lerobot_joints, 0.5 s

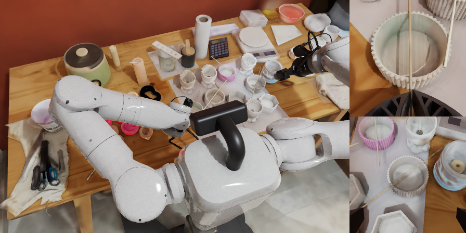R joints -48 41 36 -117 97 37 20, 328 -461 192, 57 10 -82, 17 -99 -1, 84. L joints 159 66 -146 -131 -135 2 49, 332 -51 55, 44 -37 -82, -63 -77 1, 12. Camera -187 190 931, 52 -18 -83, -33 -94 0
{"right_j1.pos": -48.3, "right_j2.pos": 41.0, "right_j3.pos": 36.5, "right_j4.pos": -117.2, "right_j5.pos": 96.9, "right_j6.pos": 37.0, "right_j7.pos": 20.4, "right_grip.pos": 93, "left_j1.pos": 159.3, "left_j2.pos": 65.8, "left_j3.pos": -146.4, "left_j4.pos": -130.8, "left_j5.pos": -134.8, "left_j6.pos": 1.9, "left_j7.pos": 49.5, "left_grip.pos": 13}

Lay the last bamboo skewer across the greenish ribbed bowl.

{"right_j1.pos": -48.3, "right_j2.pos": 41.0, "right_j3.pos": 36.5, "right_j4.pos": -117.2, "right_j5.pos": 96.9, "right_j6.pos": 37.0, "right_j7.pos": 20.4, "right_grip.pos": 94, "left_j1.pos": 148.9, "left_j2.pos": 57.8, "left_j3.pos": -154.2, "left_j4.pos": -138.4, "left_j5.pos": -146.8, "left_j6.pos": 8.9, "left_j7.pos": 51.6, "left_grip.pos": 60}
